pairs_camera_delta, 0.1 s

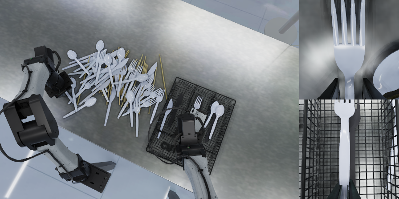R 158 108 968, 20 -24 95, 92 38 -10, 7. L -350 -31 1021, 6 33 94, 80 -58 15, 26. Camera 1002, 0 -23 -97

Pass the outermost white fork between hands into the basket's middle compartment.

R: position x=-1 y=-2 z=+9 rotation rx=+0.1 ry=+0.1 rz=+0.3 grip=-7 | L: position x=-2 y=+2 z=+11 rotation rx=+0.7 ry=-0.3 rz=+0.0 grip=-1
